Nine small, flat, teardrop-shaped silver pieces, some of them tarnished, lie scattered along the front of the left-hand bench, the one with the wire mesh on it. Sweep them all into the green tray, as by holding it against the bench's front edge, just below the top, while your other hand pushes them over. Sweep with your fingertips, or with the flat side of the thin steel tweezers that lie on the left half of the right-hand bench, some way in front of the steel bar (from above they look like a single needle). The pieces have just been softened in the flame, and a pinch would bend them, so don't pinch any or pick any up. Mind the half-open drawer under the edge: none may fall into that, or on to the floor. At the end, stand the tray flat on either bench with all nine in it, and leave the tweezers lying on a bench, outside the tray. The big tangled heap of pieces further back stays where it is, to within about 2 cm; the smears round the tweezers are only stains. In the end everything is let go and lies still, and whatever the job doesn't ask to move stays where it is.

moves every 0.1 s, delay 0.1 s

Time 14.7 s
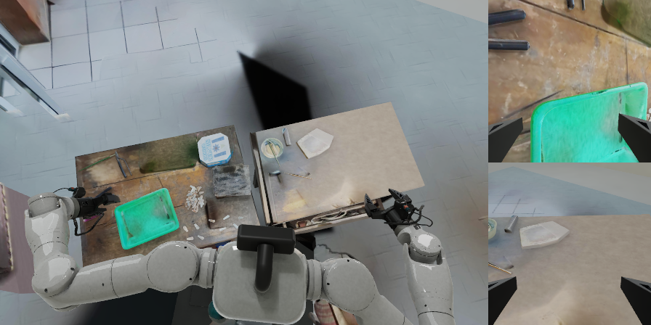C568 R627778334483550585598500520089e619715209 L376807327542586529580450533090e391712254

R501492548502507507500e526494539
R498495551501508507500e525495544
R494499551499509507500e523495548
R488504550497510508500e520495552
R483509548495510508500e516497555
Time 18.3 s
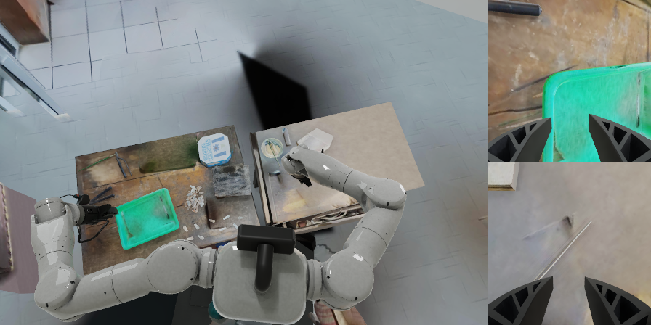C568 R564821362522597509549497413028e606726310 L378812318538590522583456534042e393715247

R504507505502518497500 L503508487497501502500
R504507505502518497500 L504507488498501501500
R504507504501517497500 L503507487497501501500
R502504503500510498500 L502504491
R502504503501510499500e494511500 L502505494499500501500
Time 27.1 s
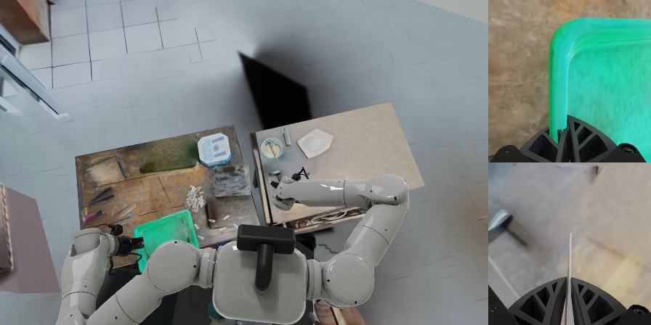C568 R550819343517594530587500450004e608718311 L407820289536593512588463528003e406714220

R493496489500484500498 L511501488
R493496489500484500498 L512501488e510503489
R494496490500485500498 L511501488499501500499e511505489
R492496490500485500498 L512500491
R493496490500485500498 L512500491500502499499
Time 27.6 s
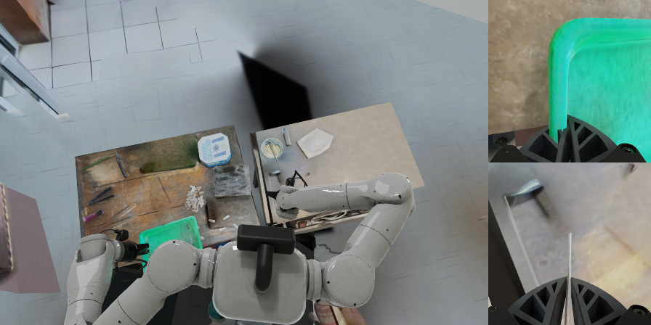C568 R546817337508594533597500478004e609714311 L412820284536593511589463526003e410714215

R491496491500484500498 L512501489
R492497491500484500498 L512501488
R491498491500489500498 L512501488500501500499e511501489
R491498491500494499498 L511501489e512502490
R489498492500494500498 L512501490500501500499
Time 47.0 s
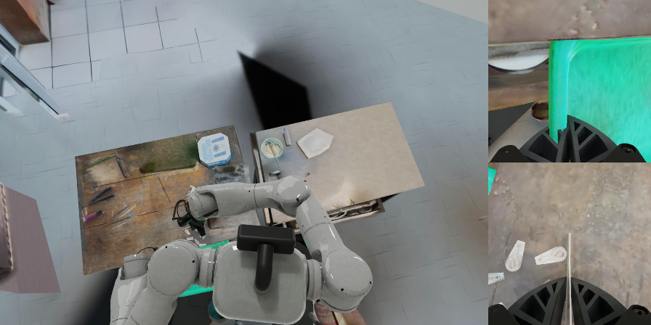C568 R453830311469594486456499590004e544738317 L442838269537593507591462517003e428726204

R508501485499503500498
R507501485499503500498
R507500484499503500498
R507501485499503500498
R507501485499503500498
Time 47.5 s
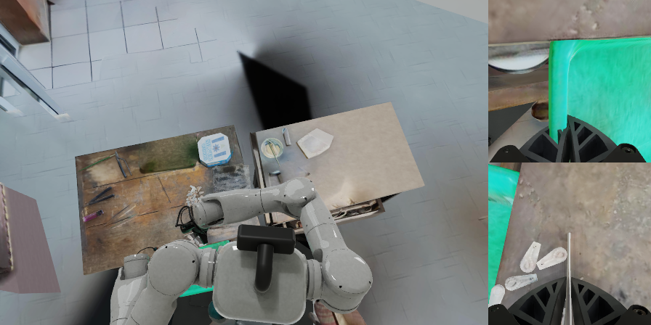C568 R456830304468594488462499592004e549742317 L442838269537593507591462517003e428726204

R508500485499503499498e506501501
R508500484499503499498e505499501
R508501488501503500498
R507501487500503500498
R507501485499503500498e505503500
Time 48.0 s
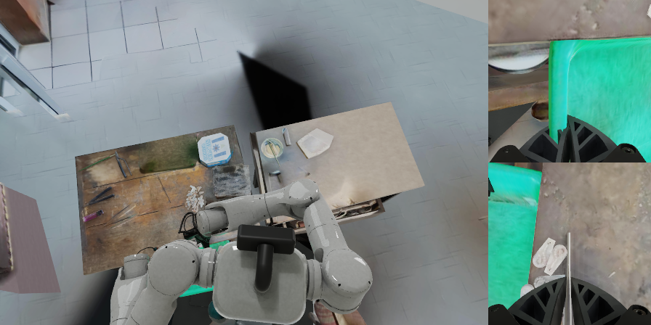C568 R459830298467594490468499595004e553744316 L442838269537593507591462517003e428726204

R507501485499503500498e504500501
R509501487500503500498
R509501487500503499498
R508501485499503499498e503501500
R507499486499503500498e502496503
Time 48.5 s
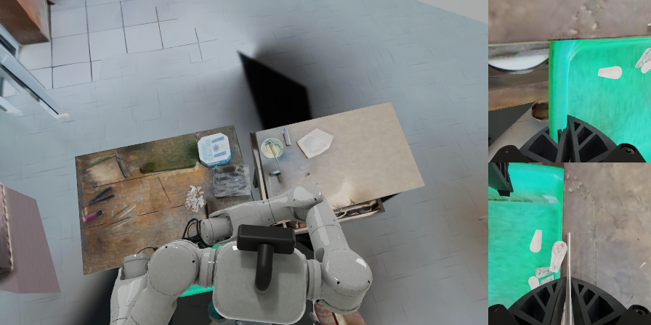C568 R462830292467594491474500597004e556747315 L442838269537593507591462517003e428726204

R508497490501502500498
R506493497
R503490502e499483510
R502488508e496474514
R502488510
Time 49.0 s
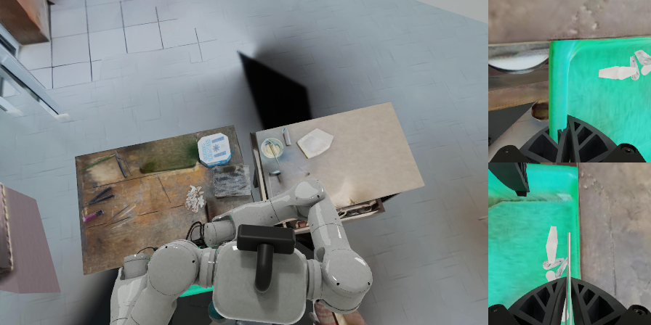C568 R465827289467594492478501597004e557743317 L442838269537593507591462517003e428726204

R502488508
R502487507e498477510
R502488509e496471511
R502488510
R502493505
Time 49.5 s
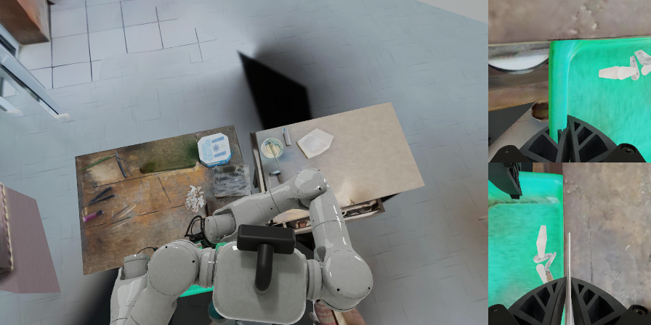C568 R466821293466594492477500597004e557733322 L442838269537593507591462517003e428726204

R501497501e498492502
Re497494502
hold
hold
hold
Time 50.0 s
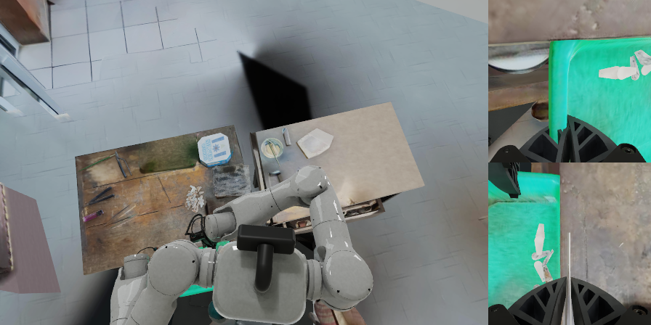C568 R466820294467594492477500597004e556730323 L442838269537593507591462517003e428725204

R502502505 L499499494
R505503510 L498499488
R507504514e498480505 L497497485499499501499
R507504515e496477505 L496495486
R508504515 L494491491
R507504514 L492488495
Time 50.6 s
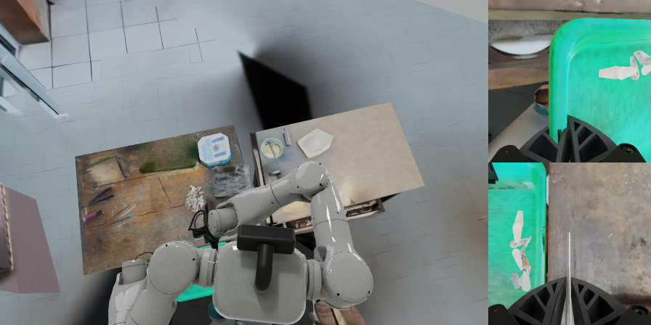C568 R469821299466594492477500597004e556724325 L441836264537593508591462517003e429721202

R507504514 L492487498
R507504515e501488502 L493488498
R507504514e500487502 L493488498
R508504515 L493487499
R507504514 L492487499
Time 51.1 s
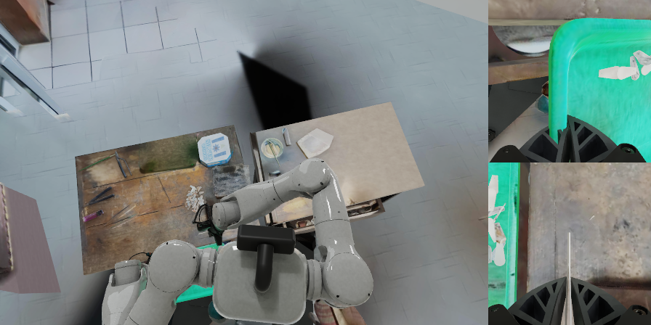C568 R472823305466594492477500597004e557719325 L438830264537593508591462518003e429716202

R507504515 L492488499
R507504515 L492488499
R507504514 L491488500
R507504514 L490490502
R507504514 L488493504
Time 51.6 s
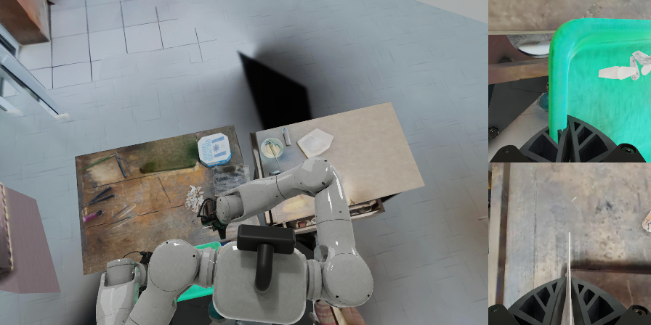C568 R475825311466594492476500597004e559718326 L434823264537593507591462517003e429713201

R508505515 L488496506
R508505514 L488498508
R507508512 L488499510
R507510510 L487500510
R505508505 L488500510e494510505
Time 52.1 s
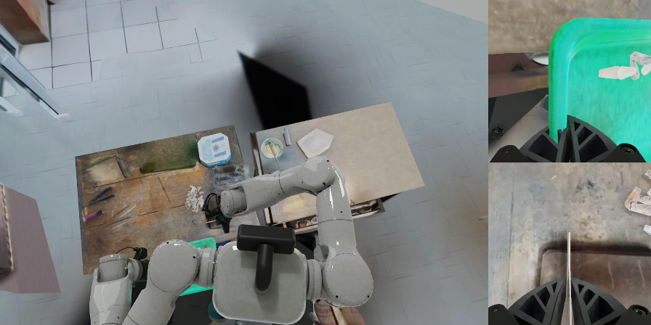C568 R478828317466594492476499597004e561717326 L428822268537593507591462518003e426714203

R502505501 L488500509e494510505
R500503499 L487500510
R500502499 L487500510
R500502499 L488500510
L488500510
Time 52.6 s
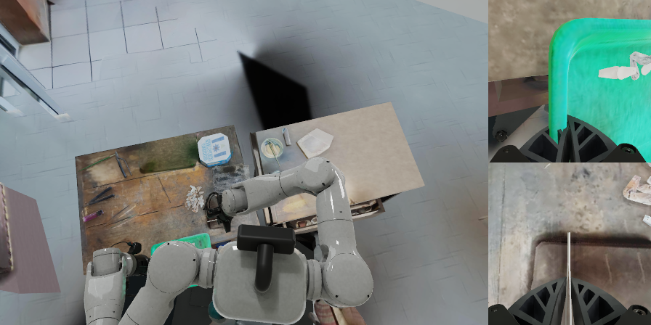C568 R479829318467594493477499597004e561718326 L423822272537593507591463518003e423718206

L488500510
L488500510
L488500509
L488500509
L487500509
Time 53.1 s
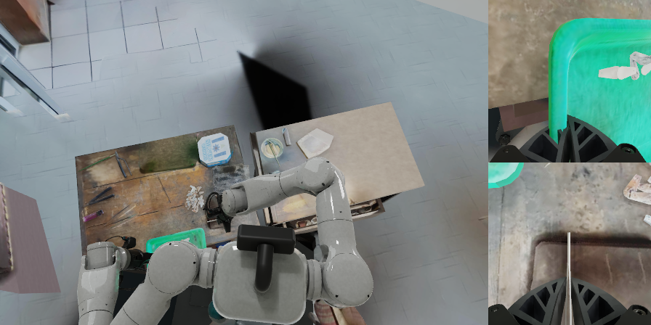C568 R479830318467594493477500597003e561718326 L417822277537593507591462518003e417718210

L487500509
L488500509
L488500510
L488500510
L488500510
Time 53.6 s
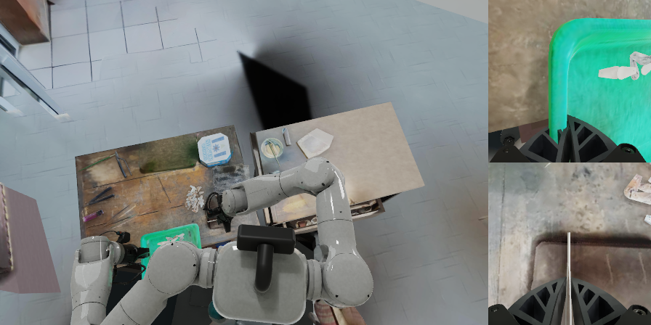C568 R479830318467594492477500597003e561718326 L411822282537593507591462518003e412719214

L488499509
L488499510
L488500510
L488500510
L488500510
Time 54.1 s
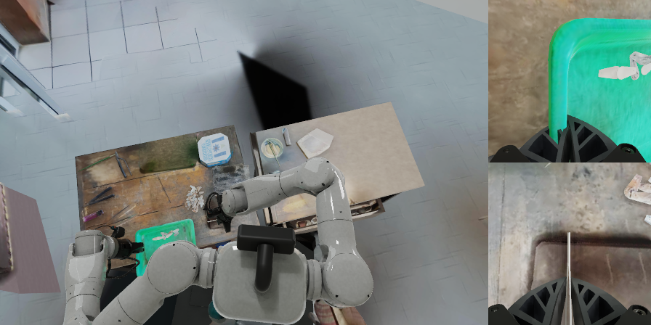C568 R479830318467594492477500597003e561718326 L406822286537593507591463518003e408719219

L488499510
L488499510
L488500510
L488500510e490496513
L489500510e490495513
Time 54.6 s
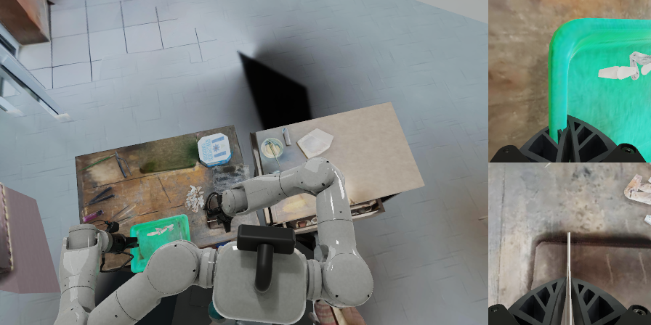C568 R479830318467594492477500597003e561718326 L400822291537593508591462518003e404720224

L488500507
L489500507
L493500505
L494500505
L493501506
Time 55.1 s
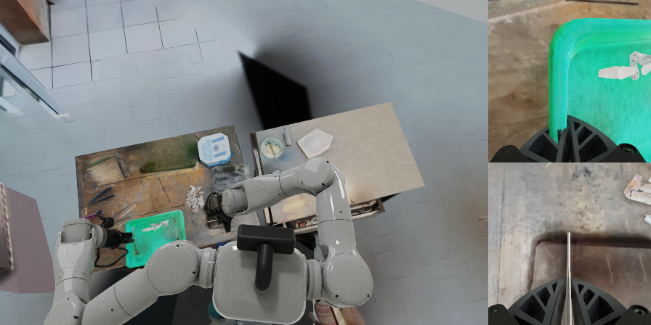C568 R479830318467594492477500597003e561718326 L395822295536593507591463518003e400718230

L493501506
L494500506
L494501505
L495501505
L496501504
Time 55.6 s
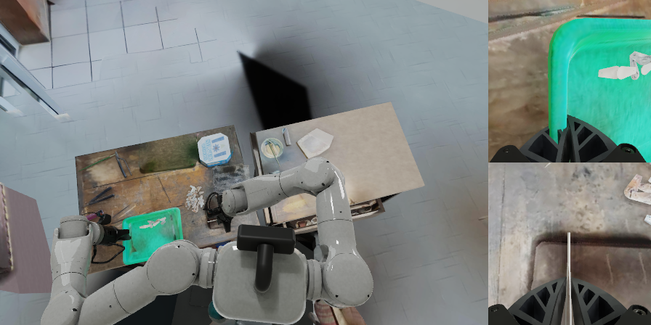C568 R479830318467594492477500597003e561718326 L392822298536593507591463518003e398718233

L496501504
L496502503
L497503503
L497503502
L497502502
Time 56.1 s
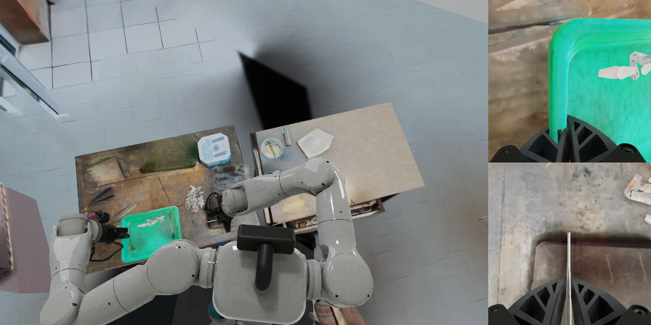C568 R479830318467594492477500597003e561718326 L390823299536593507591463518003e397719236

L497502502
L499501502
L499502502
L498503502
L498503502
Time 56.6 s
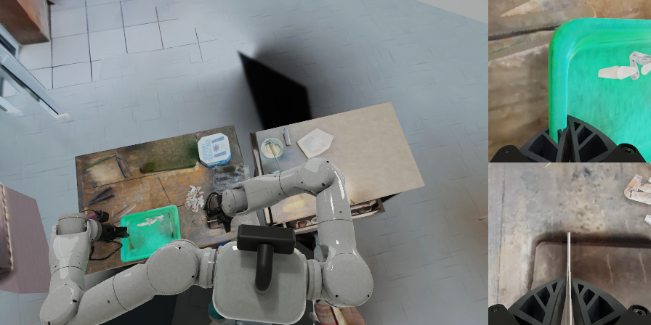C568 R479830318467594492477500597003e561718326 L389824300537593507591463518003e397719237

L498502502
L498503501
L498503501
L499503502
L499502502
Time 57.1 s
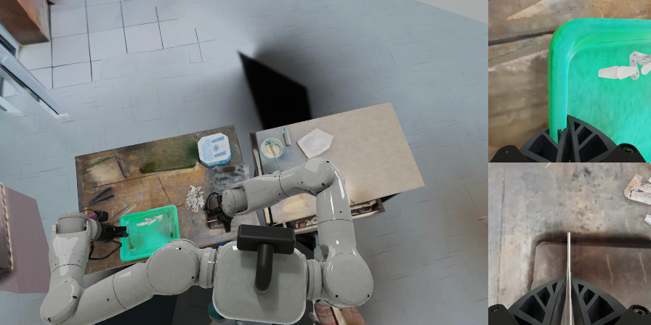C568 R479830318467594492477500597003e561718326 L388825301537593507591463518003e396719239

hold
hold
hold
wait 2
R500500500500500500525 L500500500500500500539
R500500500500500500525 L500500500500500500539
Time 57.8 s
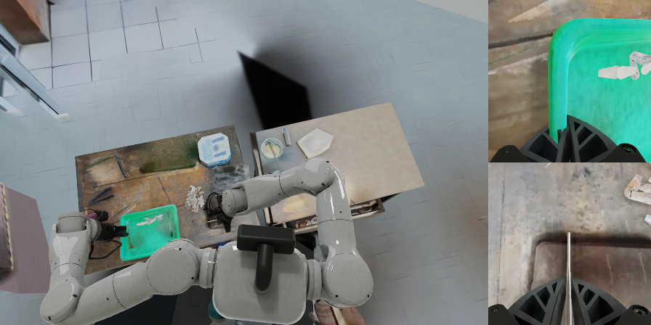C568 R479830318467594492477500597007e561718326 L388826301537593507591463518007e396720240

R500500500500500500517 L500500500500500500528
L500500500500500500509
hold
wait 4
R500494500 L497495500
R500488500 L495489499
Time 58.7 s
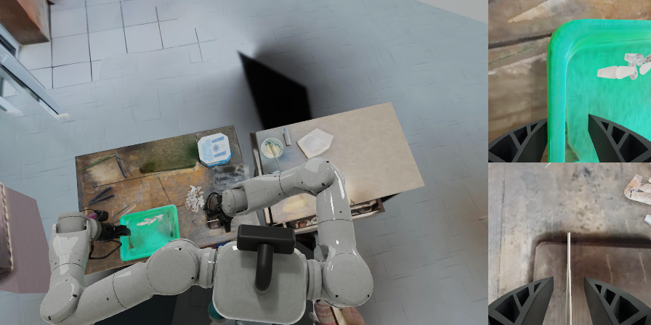C568 R479829318467594492477500597027e561718326 L388825301537593508591462518040e396719240

R500484501 L493487498
R501484502 L494487497
R501484502 L494487497
R500485502 L494487497
R500485501 L493487497
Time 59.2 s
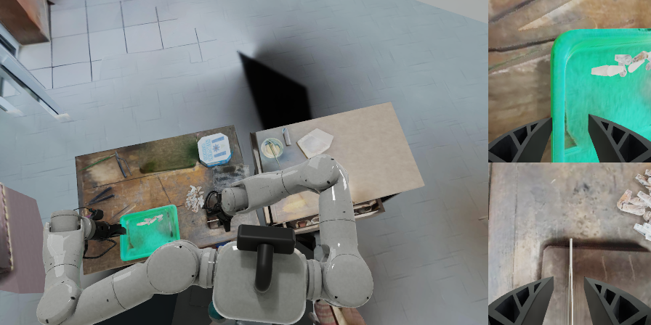C568 R479823317467594492477500597027e563714326 L385819301537593508591462517040e396717239

R501484501 L493487497
R501484502 L493487497e503501494
R500484502 L494487497e503503493
R500490502 L496492500
R501496502 L498497500
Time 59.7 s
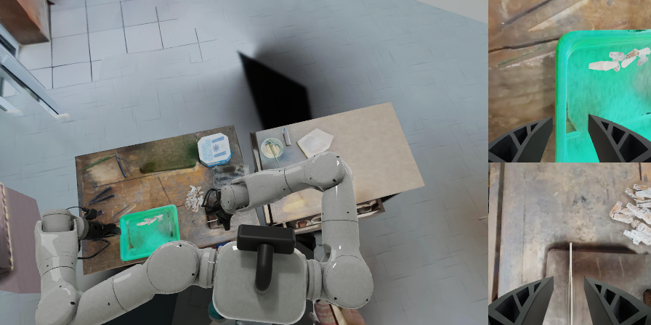C568 R479815317466594492477500597027e564710327 L383812300537593507591462517040e396715237

R501499501
hold
hold
hold
hold
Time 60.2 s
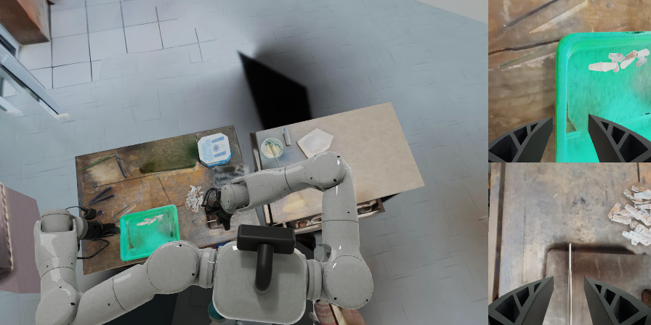C568 R479815317466594492477500597027e565709327 L382812300537593508591462517040e397715236

hold
hold
hold
hold
hold
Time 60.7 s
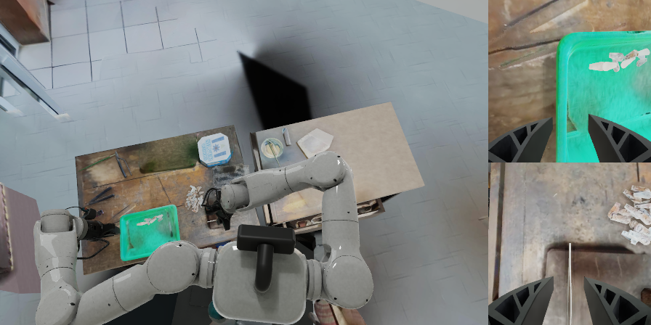C568 R479815318467594492477500597027e565709327 L382812300537593507591463518040e397715236

hold
hold
hold
hold
hold
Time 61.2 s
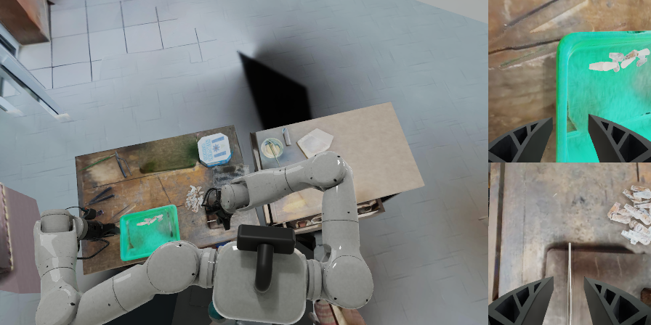C568 R479815318467594492477500597027e565709327 L382812300537593507591463518040e397715236

done
